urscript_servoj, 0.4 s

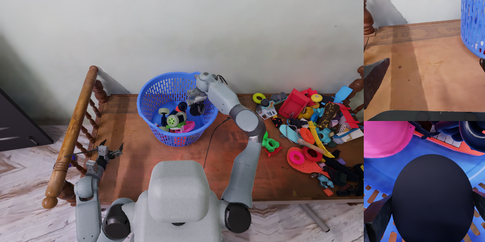R joints -130 -73 83 54 37 -5 -73, 657 -130 126, 11 6 -99, 92 37 13, 86. L joints 97 -64 -73 -133 -37 36 26, 422 354 150, 94 -21 -27, -21 -98 0, 101. Camera -100 9 1152, 55 -3 -84, -2 -100 3
servoj([-2.2659, -1.2733, 1.4546, 0.9412, 0.6501, -0.0839, -1.2808]) # right
rq_move(39) # right
servoj([1.6981, -1.1205, -1.2806, -2.3293, -0.6527, 0.6318, 0.4525]) # left
rq_move(0) # left

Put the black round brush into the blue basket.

servoj([-2.3420, -1.2935, 1.4128, 0.9379, 0.6485, -0.0797, -1.2031]) # right
rq_move(143) # right
